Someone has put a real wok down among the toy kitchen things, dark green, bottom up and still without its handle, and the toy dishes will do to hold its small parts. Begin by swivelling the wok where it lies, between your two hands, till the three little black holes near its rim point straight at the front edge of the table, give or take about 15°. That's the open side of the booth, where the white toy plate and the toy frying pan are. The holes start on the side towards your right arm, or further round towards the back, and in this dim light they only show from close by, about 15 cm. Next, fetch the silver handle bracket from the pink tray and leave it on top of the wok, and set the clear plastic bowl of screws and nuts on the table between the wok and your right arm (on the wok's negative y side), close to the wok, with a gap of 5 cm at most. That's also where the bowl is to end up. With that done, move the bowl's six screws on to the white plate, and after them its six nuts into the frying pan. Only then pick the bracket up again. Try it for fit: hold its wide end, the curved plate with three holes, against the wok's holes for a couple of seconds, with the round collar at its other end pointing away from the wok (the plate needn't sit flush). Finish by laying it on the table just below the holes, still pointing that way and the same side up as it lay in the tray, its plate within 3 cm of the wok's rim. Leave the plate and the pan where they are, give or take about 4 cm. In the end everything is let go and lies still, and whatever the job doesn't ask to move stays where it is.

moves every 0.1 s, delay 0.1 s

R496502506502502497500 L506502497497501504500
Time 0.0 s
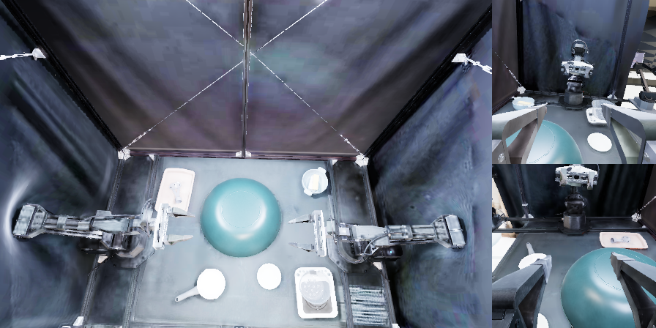C564 R544738299400504503503496600063 L464731303600496500500508600063

R492504512504504494500 L512503494493502508500
R485506528508509486500 L525505489486503517500
R479505540512511480500 L533507484481503524500
R478509549512511475500 L536510482478500528500
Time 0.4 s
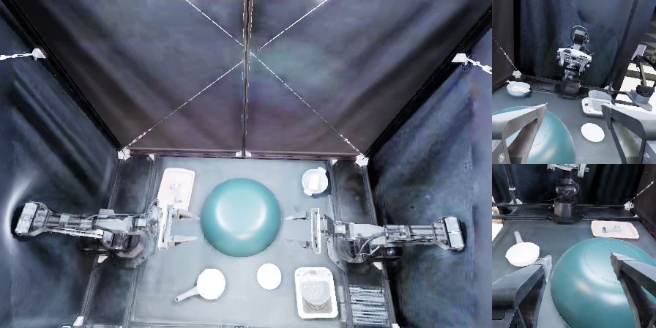C564 R540742305402517510508490599063 L469734301599511498500520598063

R479511552511510472500 L535511481478498529500
R483512553508506470500 L532514484482494530500
R487513553505503470500 L529514485484492530500
R492513552500498470500 L525514487486489530500
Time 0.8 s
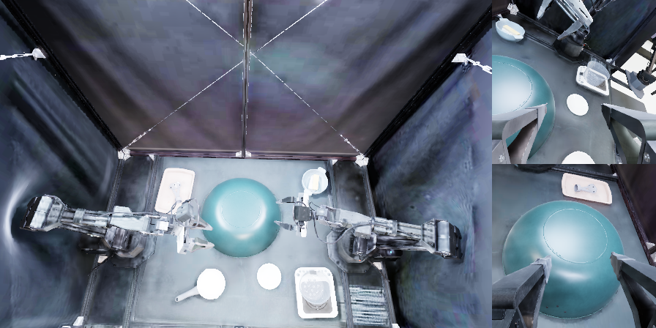C564 R534749323416550524510471595063 L481741295588547494482545588063

R495513552497494470500 L522515487487487530500
R499509552493489474500 L519515488489484529500
R503507551490484477500 L517513489491481528500
R508502550486479484500 L513512490494479527500
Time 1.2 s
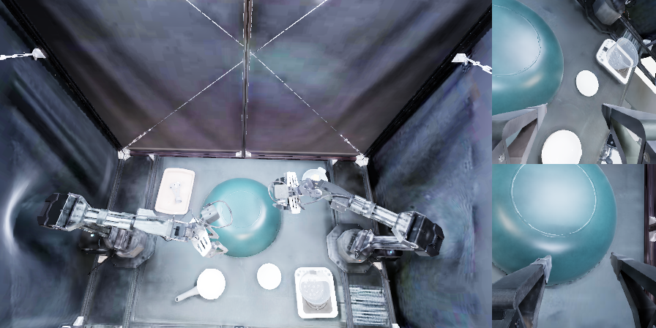C564 R534757341439578513488475596063 L488750291564577498448545572063

R512497549484476489500 L510512492497477527500
R519491547484474497500 L507510492499476525500
R523486545484473503500 L505509493502475524500
R525487539486476508500 L502508493505475521500
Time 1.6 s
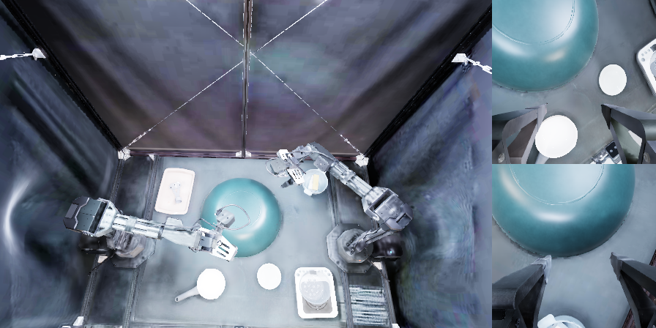C564 R539759359452585480456497590063 L491758288531595508416524548063

R525490533489480511500 L500509494506476518500
R515503519494488509500 L499514496505484511500
R506514507498494505500 L500521497504492505500
R498521499501498503500 L501527499502497501500
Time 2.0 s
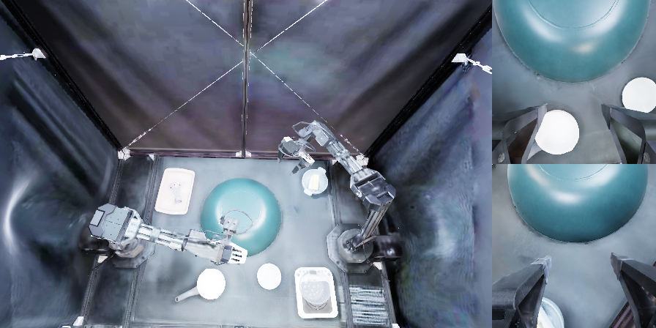C564 R547762370452577459438503578063 L491765287507598519403502525063

R498527497 L501532500
R498515496 L500520500
R498503496 L499505500
R498494496 L499496499
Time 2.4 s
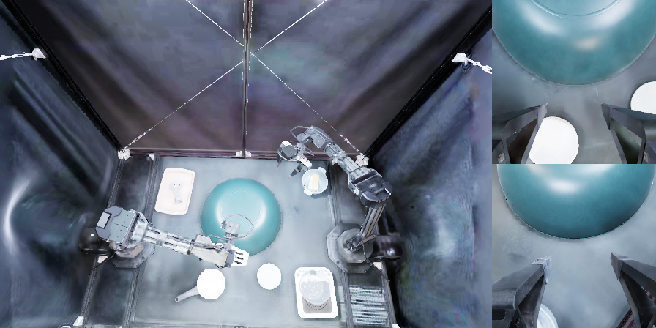C564 R547771370451577459438503578063 L491776286505598520403500523063

R498492496 L500493499
R498492496 L500494500
R498492496 L499493500
R498492496 L500494500
R498492496 L500493500
R498492496 L500493500
R498491496 L499494500
R498492496 L500494500
R498491496501498502500 L500493500
R498492496 L499493500
R498491496 L499493500
R498491496 L500494500
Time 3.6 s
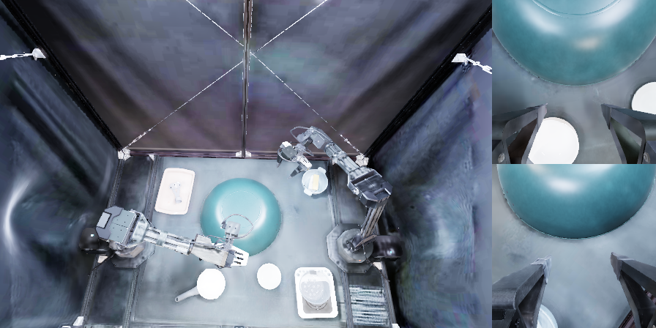C564 R547772370451577458438503578063 L491776286505598520403500523063

R497491497 L499494500
R498491497 L500493500
R498491496 L500493500
R497491497 L500493500
R497491497 L499494500
R497490497 L499493500
R497491497 L500493500
R498490496 L500493499
R498490497 L500493499
R497490497 L500493499
R492492500503495501500 L501495499
R487494504505491500500 L501498498
R473498511510482497500 L503506499
R462501516514475495500 L503512499500499499500
R453506516516471493500 L505520499
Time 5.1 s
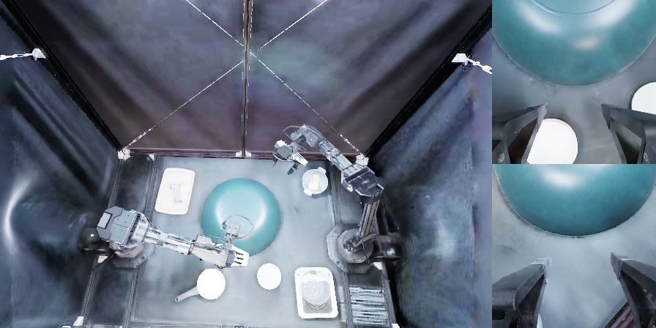C564 R543775374460581457428501570063 L492778286505598520403500523063

R449508516518470493500 L505525499500498499500
R447510511519470492500 L505527500
R445510508520471492500 L504526500
R451513501518476494500 L503523501
